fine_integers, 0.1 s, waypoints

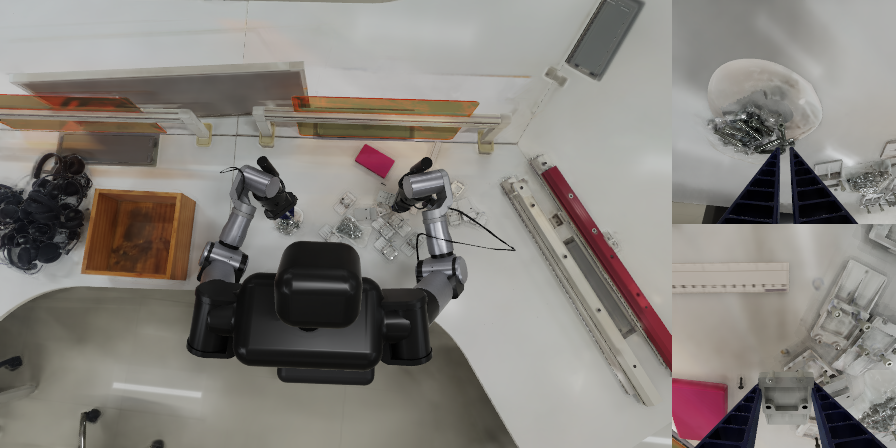R 386 -262 70, 3 10 -99, -95 31 0, 44. L 320 120 44, -16 -23 -96, 62 -78 8, 11. Camera 65 -55 1385, 17 1 -99, 3 -100 0
38567,-26184,7038,-17909,24755,910,4444,32032,12024,4381,27902,9600,-3472,1122

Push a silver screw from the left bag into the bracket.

39742,-19704,7120,-18136,24596,942,0,31991,11994,4145,27656,11024,-4368,1009
